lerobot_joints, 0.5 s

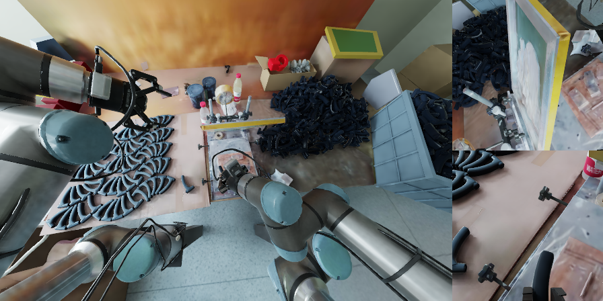R joints 119 -116 145 -154 -83 -189, 265 27 215, 44 37 -81, 65 -76 0, 18. L joints 80 -114 113 -119 -128 -84, 401 204 446, 28 -67 -69, -81 23 -55, 87. Camera 106 29 741, 46 -1 -89, -1 -100 0
{"right_j1.pos": 118.7, "right_j2.pos": -115.7, "right_j3.pos": 144.8, "right_j4.pos": -154.0, "right_j5.pos": -83.3, "right_j6.pos": -189.3, "right_grip.pos": 21, "left_j1.pos": 80.1, "left_j2.pos": -113.7, "left_j3.pos": 112.6, "left_j4.pos": -118.6, "left_j5.pos": -127.9, "left_j6.pos": -83.8, "left_grip.pos": 99}

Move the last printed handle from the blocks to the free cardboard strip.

{"right_j1.pos": 133.7, "right_j2.pos": -112.4, "right_j3.pos": 139.2, "right_j4.pos": -152.1, "right_j5.pos": -98.6, "right_j6.pos": -167.8, "right_grip.pos": 0, "left_j1.pos": 84.1, "left_j2.pos": -113.3, "left_j3.pos": 108.3, "left_j4.pos": -111.9, "left_j5.pos": -129.8, "left_j6.pos": -79.3, "left_grip.pos": 99}
